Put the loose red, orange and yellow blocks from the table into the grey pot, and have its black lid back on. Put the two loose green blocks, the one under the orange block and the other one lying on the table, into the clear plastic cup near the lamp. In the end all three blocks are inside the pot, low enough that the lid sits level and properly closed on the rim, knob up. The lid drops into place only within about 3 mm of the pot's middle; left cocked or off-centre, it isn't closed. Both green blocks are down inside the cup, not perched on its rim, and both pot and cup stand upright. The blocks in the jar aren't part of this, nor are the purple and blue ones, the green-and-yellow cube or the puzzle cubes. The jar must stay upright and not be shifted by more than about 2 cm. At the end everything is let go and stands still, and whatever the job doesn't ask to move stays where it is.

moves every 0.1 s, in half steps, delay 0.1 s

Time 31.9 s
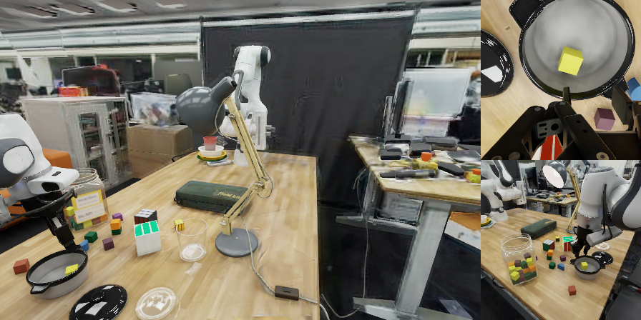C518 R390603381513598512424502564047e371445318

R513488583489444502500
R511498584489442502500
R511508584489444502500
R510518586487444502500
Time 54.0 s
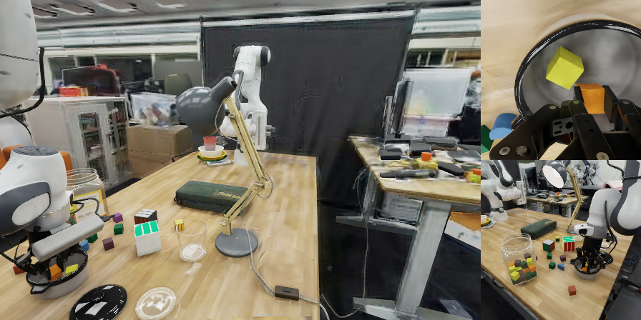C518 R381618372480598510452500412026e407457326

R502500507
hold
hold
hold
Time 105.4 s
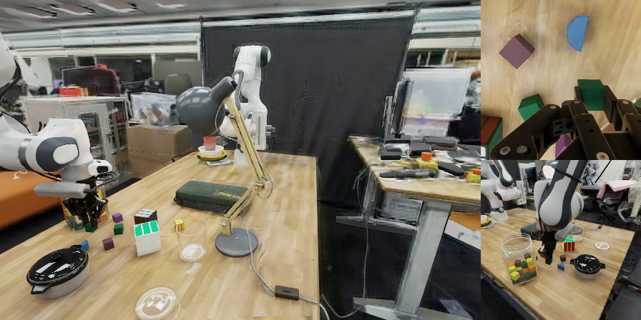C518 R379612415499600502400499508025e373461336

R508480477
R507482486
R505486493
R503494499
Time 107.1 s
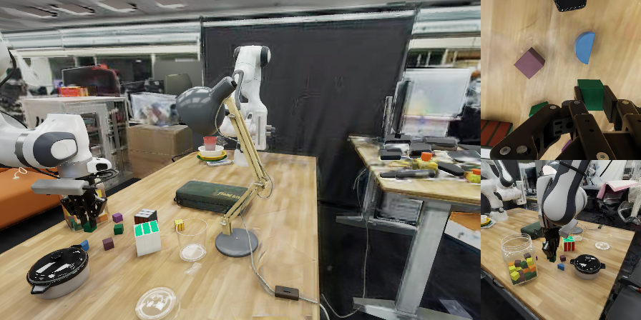C518 R382609411501600500400501508025e374458334

R575474454
R577464449
R576458448506500502490
R576454446506500502490
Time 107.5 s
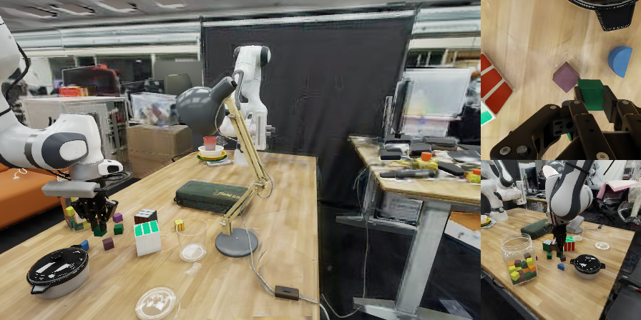C518 R394608406501600498401501510025e378456332

R558460457506498502490
R561460460506498500490
R565460461506498500490
R575460461506498500490
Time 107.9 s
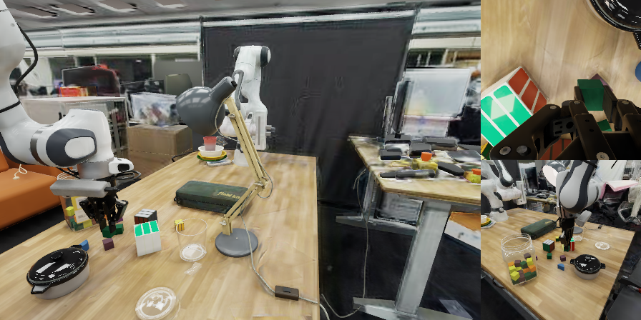C518 R405604399501600498401501511025e383452328

R563464467506498500490
R569464473506498500490
R572462477506498502490
R580460477
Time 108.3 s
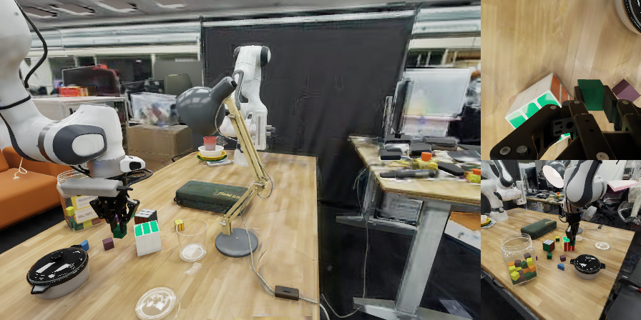C518 R415601395501600498401501512025e386450325

R566464481
R569464484504500501490
R570462489
R577460493
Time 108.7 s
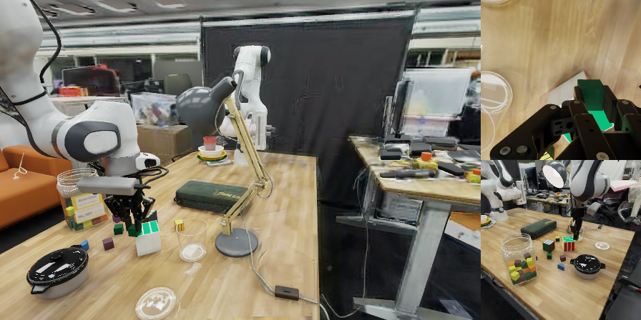C518 R428598393502600500401502514025e391449322

R565464497
R570464506
R574464511501498504490
R583462519
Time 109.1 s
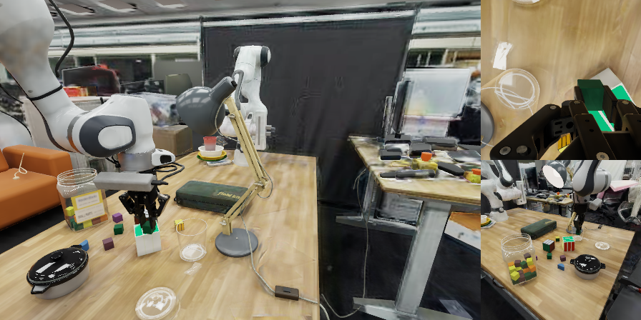C518 R439594392502600500401501514025e394448321

R570470518
R574474520499500502490
R570482523
R568488524
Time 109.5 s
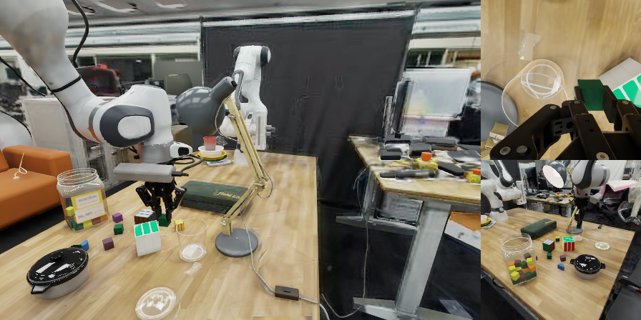C518 R449590394501600501401501515025e397448320

R564492523
R553496519
R545504518
R536508517
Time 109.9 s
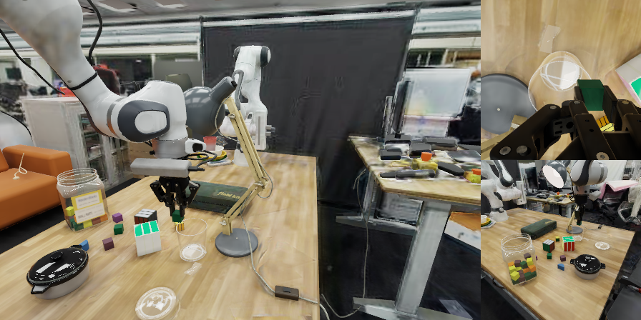C518 R457588395501600500401501516025e400450322

R531512515
R527512514
R523512512501498503490
R523512514
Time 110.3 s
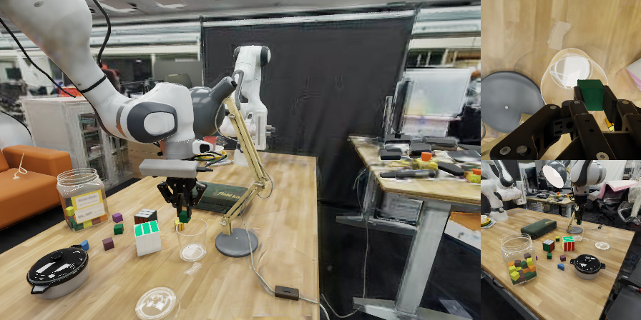C518 R462589396502600500401502516025e402452323

R521510514
R518508515
R512506513
R506504513
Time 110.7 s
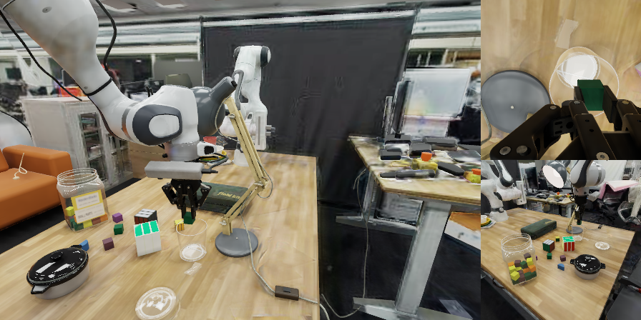C518 R465590397502600500401502516025e403454324

R502502511
R499502510
R499502510
R497502508
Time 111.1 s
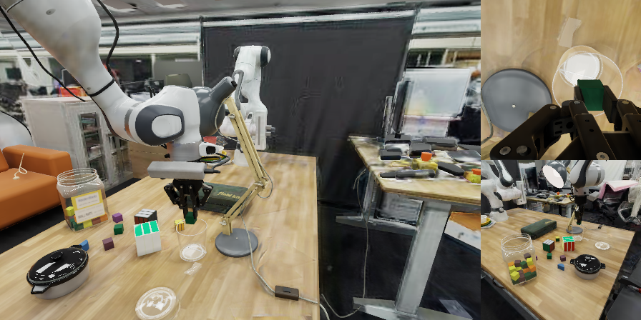C518 R465590397502600500401502515025e404454325

R495502507
R497502503
hold
hold
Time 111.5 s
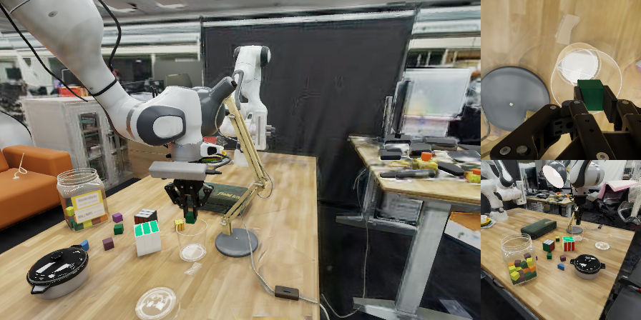C518 R465591398500600501401500515025e405455325

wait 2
R500514500
R502528501
R501550503
R504562506
R508554507
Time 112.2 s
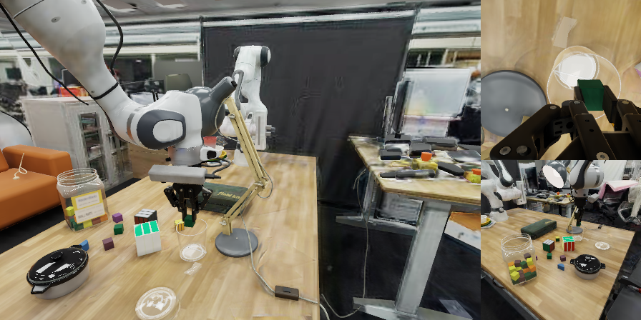C518 R464594397499600499401499515025e405456326

R511552510
R513544511504500495490
R511538512504500495490
R511532510504500495490
